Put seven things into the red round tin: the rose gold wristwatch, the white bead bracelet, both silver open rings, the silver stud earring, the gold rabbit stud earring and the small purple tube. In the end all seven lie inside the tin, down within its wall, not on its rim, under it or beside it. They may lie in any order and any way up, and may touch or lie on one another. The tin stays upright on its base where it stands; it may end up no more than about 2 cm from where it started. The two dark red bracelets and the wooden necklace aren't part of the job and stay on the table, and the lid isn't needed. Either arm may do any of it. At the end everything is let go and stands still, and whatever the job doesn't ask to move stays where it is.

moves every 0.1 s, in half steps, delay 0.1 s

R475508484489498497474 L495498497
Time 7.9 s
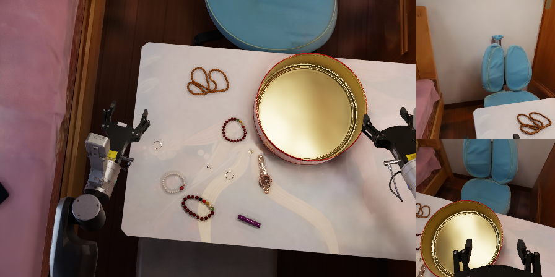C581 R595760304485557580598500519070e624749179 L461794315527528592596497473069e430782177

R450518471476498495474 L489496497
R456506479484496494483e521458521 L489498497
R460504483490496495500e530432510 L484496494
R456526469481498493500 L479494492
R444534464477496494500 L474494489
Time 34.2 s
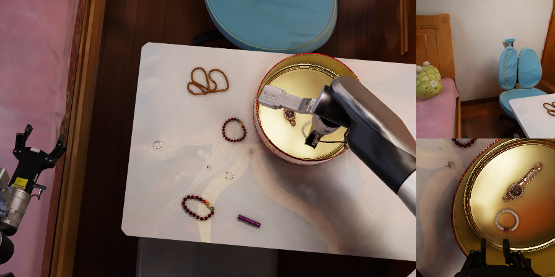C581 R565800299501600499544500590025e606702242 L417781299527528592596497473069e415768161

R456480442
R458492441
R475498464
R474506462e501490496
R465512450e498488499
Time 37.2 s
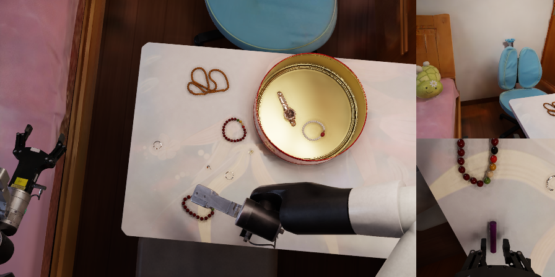C581 R530821250500600501543499590025e594708251 L417781299527528592596497473069e415768161

hold
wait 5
R504504499501498502500
R508508498
R508510493498498501500
R503512495
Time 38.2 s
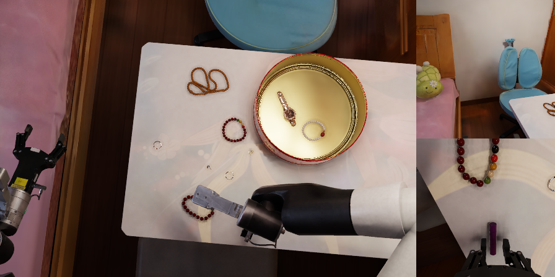C581 R530822251499600501542499591025e595710251 L417781299527528592596497473069e415768161

R503512497498498501500
R501512498
R503512497
R501514498498498499500
R499512498
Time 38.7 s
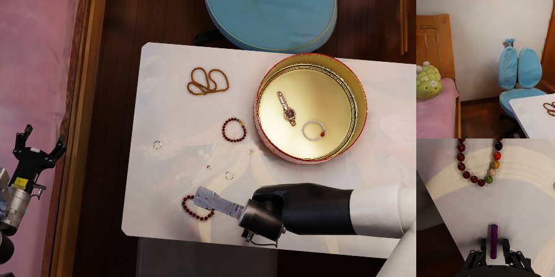C581 R531825250499600500540500592025e595712251 L417781299527528592596497473069e415768161

R501506498e506512498
R501502498e507510496
hold
hold
hold
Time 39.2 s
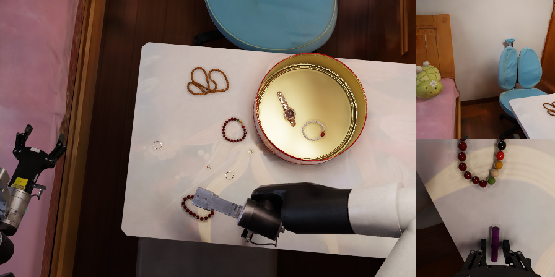C581 R531826250499600499539501592025e595713251 L417781299527528592596497473069e415768161

hold
R502500499502500499475
R502500499502500499475
R499500496499500502486
R499500498498502501490
R499500498500502500490
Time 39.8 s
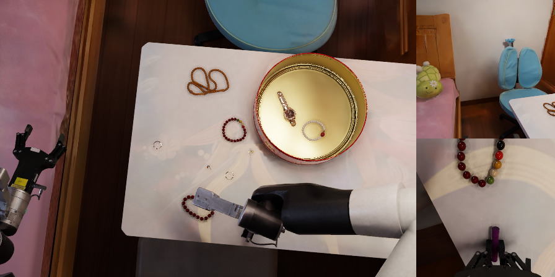C581 R531826250499600500539500592011e596713251 L417781299527528592596497473069e415768161

R499500498500500500490
hold
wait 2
R504472507
R509442518
R517420545504500501490
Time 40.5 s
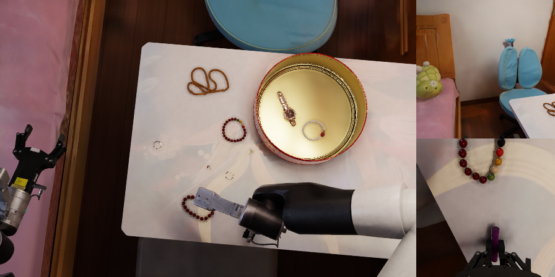C581 R532822250500600499539501592011e597711250 L417781299527528592596497473069e415768161

R524412560506502500490
R533418576509502502490
R537426583509502502490e521440465
R535446577506504500490e507444475
R535460575508502498490
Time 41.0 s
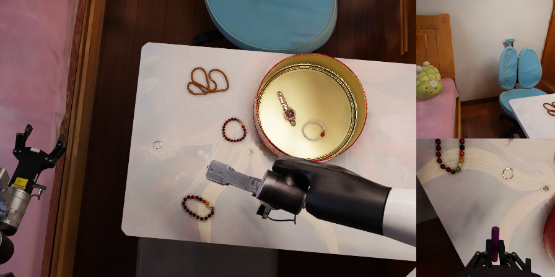C581 R539804265499600502540499592011e604698242 L417781299527528592596497473069e415768161

R534470565506502498490
R534478565
R534484567504502501490e490470495
R534486567506502500490e487470498
R537492568506502498490
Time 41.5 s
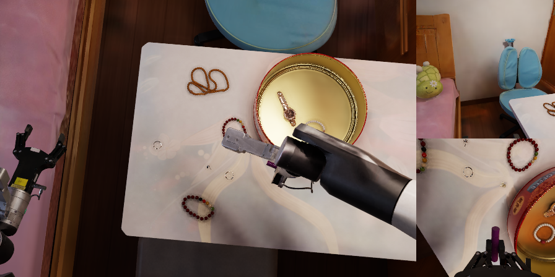C581 R547798282499600506540495591011e604692240 L417781299527528592596497473069e415768161

R534502567504502499490
R534506565504502499490
R533516561504500499490
R533524561e499532517
R531528557502502499490e501542516
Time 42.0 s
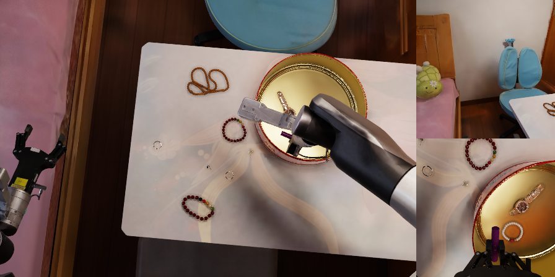C581 R556799299500600510540491591011e600692242 L417781299527528592596497473069e415768161

R526536553
R525540551502502499490
R525538543
R522544539e496552516
R522550539e498560515
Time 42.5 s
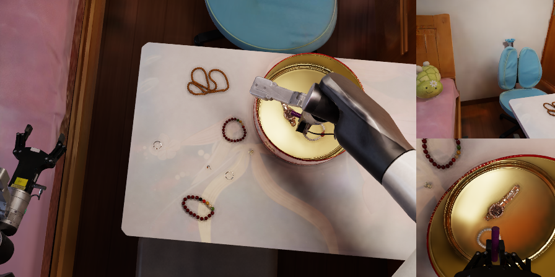C581 R563807313501599512541489591011e598700247 L417781299527528592596497473069e415768161

R509538518
R506532515
R504530520
R506528515
R507526510e501528502
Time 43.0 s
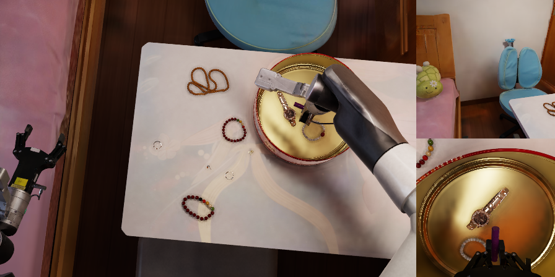C581 R566816319501599512542489590011e596710250 L417781299527528592596497473069e415768161

R505522509e502530501
R502522506
R504516505
R499512504
R499512504
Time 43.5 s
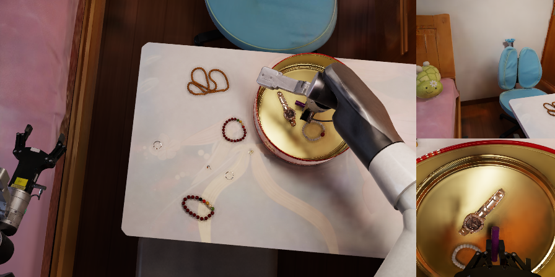C581 R568821321501599511542489590011e595715251 L417781299527528592596497473069e415768161

R502514506
R502514506
R501510502
R500504500
hold
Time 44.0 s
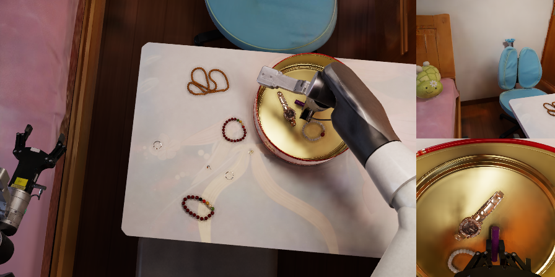C581 R568823322501599511542489590011e594717252 L417781299527528592596497473069e415768161

hold
hold
R500500500501498502514
R500498500501498502512
R502498499500500500510
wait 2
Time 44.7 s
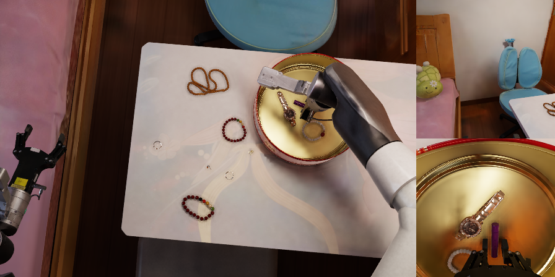C581 R568823322500599511541490591021e594716252 L417781299527528592596497473069e415768161

hold
R489468491500500500511
R478438481500500500511
R461414474500502500508
R450406465498502501500
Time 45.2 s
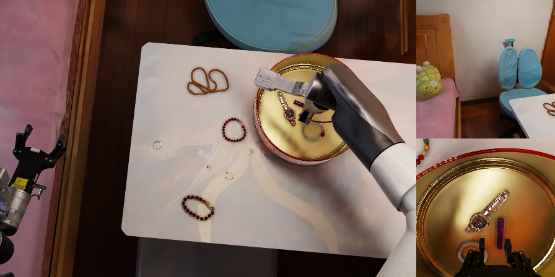C581 R565816319501599510541490591031e596712251 L417781299527528592596497473069e415768161

R437414454496500501500
R430424445496500501500
R433450449496498501500
R441468457497500503500
R445478456496500501500
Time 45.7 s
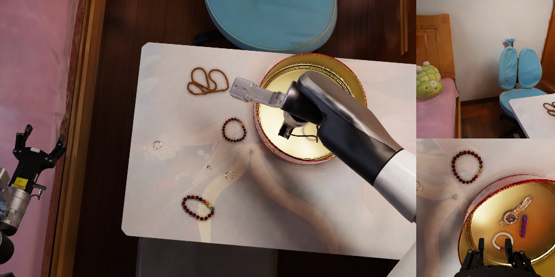C581 R550799306501600506543494590032e598702248 L417781299527528592596497473069e415768161

R462486471
R462500469496498501500e483484507
R452508458e480488510
R445506454498500499500
R464504469
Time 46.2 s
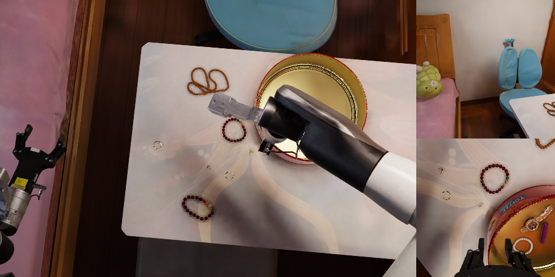C581 R538797296501600504543496590032e595701249 L417781299527528592596497473069e415768161

R464520469
R458532462496500501500e477506513
R449538453494498502500e470508517
R457544460
R462550463
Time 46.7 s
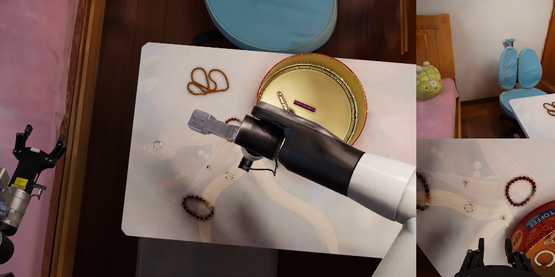C581 R528803287500600501544499590032e590703253 L417781299527528592596497473069e415768161

R471538473
R477534478e464490513
R478536481e460482512
R489528491
R490524493
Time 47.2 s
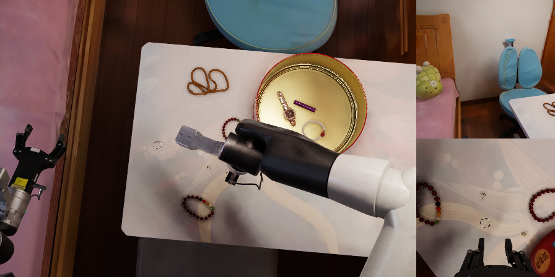C581 R521813281500600501543499590032e583705256 L417781299527528592596497473069e415768161

R491524492e473490506
R491522490e469484507
R495512497
R495510497
R495512497
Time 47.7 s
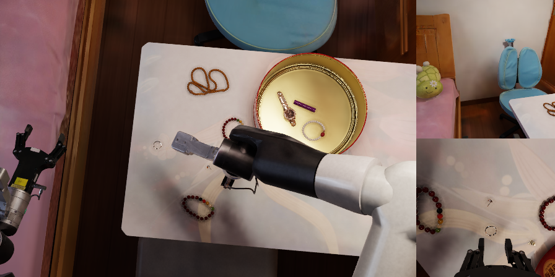C581 R519818280500600501543499590032e578704257 L417781299527528592596497473069e415768161

R494514495
R494514495e487500504
R496512495e487498504
R499504498
hold
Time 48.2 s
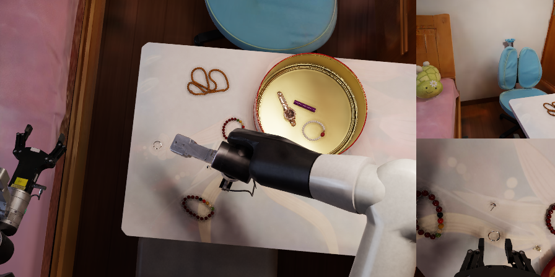C581 R519821279500600501543499590032e576705258 L417781299527528592596497473069e415768161

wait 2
R501506502
R502512501
R502510499
R499510498498500501500
R500512500
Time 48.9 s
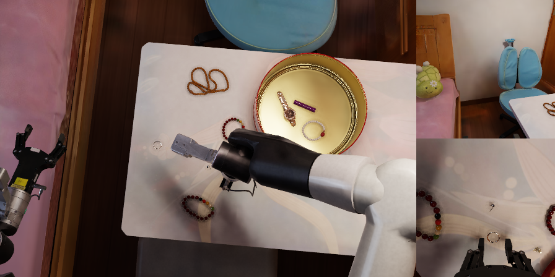C581 R519822279500600501543499590032e576705258 L417781299527528592596497473069e415768161

R501512498
R499512498
R499514498
R499510498
R499508498
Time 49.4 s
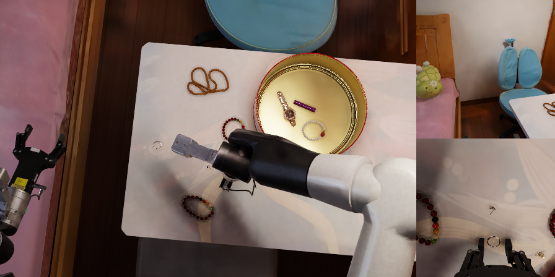C581 R519825279500600500543500590032e575707258 L417781299527528592596497473069e415768161

R500506500
R500508500
R500508500
R500508500e506516500
R500508500e506516500
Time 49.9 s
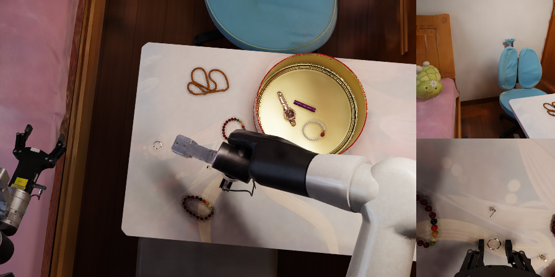C581 R519826279500600500543500590032e575708258 L417781299527528592596497473069e415768161

R500500500
hold
hold
hold
R500502500500500500467
R500502500500500500467
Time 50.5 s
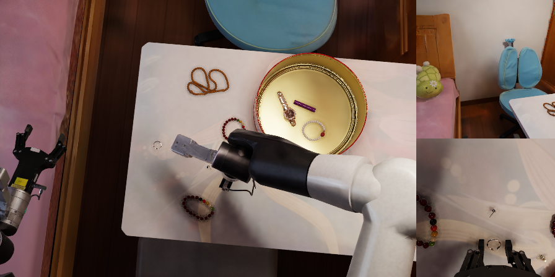C581 R519826279500600500543500590026e576709258 L417781299527528592596497473069e415768161

R500502500500500500480
R500502500500500500481
R500502500500500500481
R500500500500500500481
R504472507
R510442512500496500490
R522414533502492501490
R532406547502488499490
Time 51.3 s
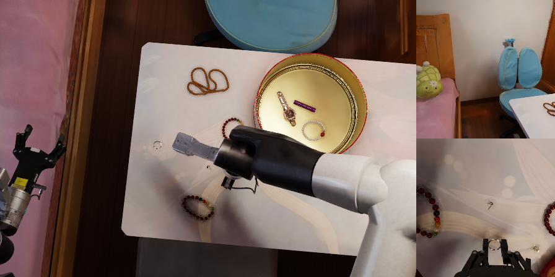C581 R520819280500600499541501591020e578705257 L417781299527528592596497473069e415768161

R545410560502486499490
R549418567502486501490
R551440566502488499490
R547458561502488499490
R545468554502488499490
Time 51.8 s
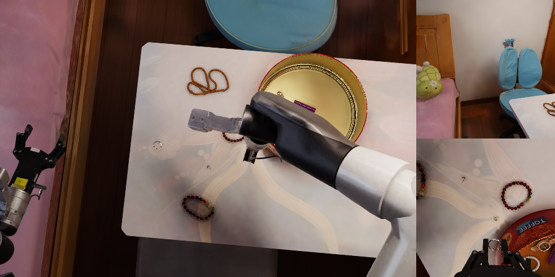C581 R531801294499600499528501596020e582692252 L417781299527528592596497473069e415768161

R545480555502488499490
R546492557502486499490e516522504
R548500557501486498490e521536506
R538526545499490502490
R533544540499492502490
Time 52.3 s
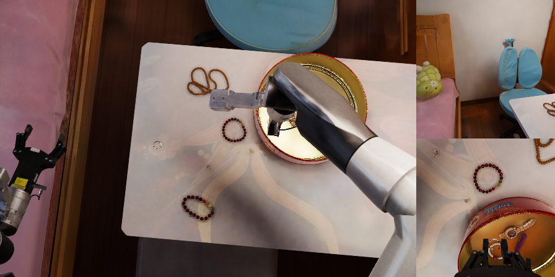C581 R543799309500600501515499599020e584694252 L417781299527528592596497473069e415768161

R529546529498494499490
R521552521498494499490e508560512
R515560514e512568511
R505546503
R502538499
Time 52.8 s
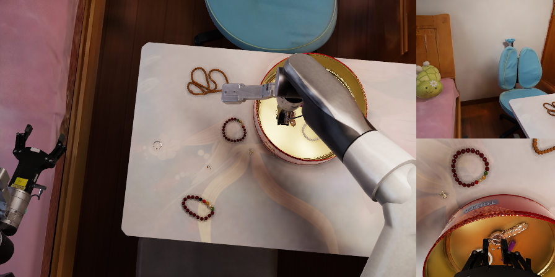C581 R549811315500600500510500600020e584706256 L417781299527528592596497473069e415768161

R499536504
R500532500
R500526500e506532500
R500524500e508530500
R496522495
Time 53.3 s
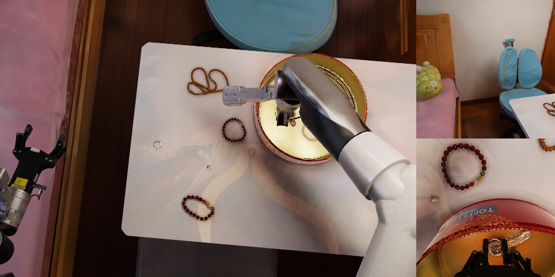C581 R550819316501600500509500600020e583713257 L417781299527528592596497473069e415768161

R499516498
R498512501
R496512501
R496512501
R498512501
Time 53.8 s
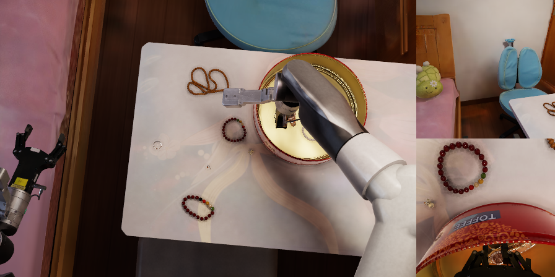C581 R550823316500600500510500600020e583716257 L417781299527528592596497473069e415768161

R499510498
R498504499
hold
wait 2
R500498500500500500514
R500496500500500500514
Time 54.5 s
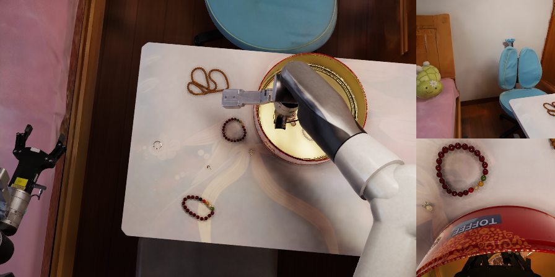C581 R549824316500600500510500600020e583717257 L417781299527528592596497473069e415768161

R500496500500500500512
hold
hold
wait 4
R502468501
R504436501
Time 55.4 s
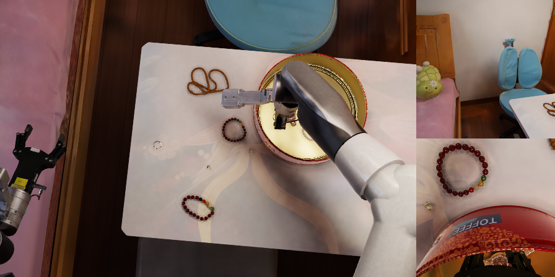C581 R549823316500600499509501600032e583716257 L417781299527528592596497473069e415768161

R495406504503504503500
R482394501504508505500
R456400498504510507500
R435410492504512507500
R428444488504512507500e499490498
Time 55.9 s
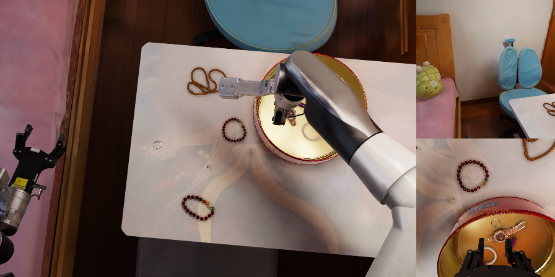C581 R544801314497600500517500599032e587705254 L417781299527528592596497473069e415768161

R426472488504512507500e495508504
R426490482502510508500
R424500483502510508500
R424508483502510508500
R425516478500508506500
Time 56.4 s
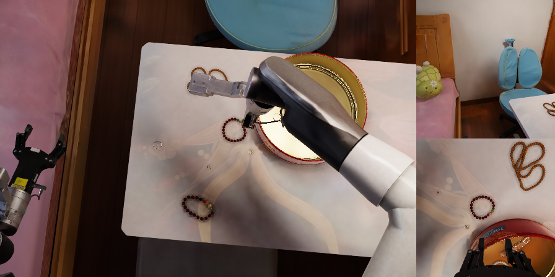C581 R526795311492600505529498596032e585705255 L417781299527528592596497473069e415768161

R454510484
R454516486499504504500
R440520488502510506500e474518510
R425526478500510506500e466522512
R459516489
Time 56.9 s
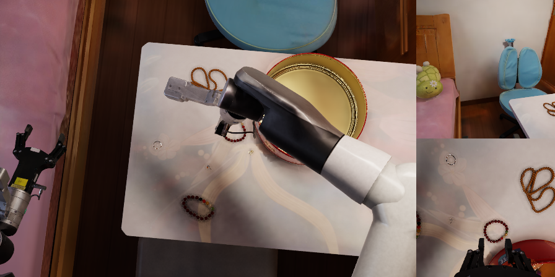C581 R512798308487599506536499593032e580712257 L417781299527528592596497473069e415768161

R457520488499504504500
R445526489502508506500
R429534477500508506500e463530509
R456522484e471500507
R462520492502502501500
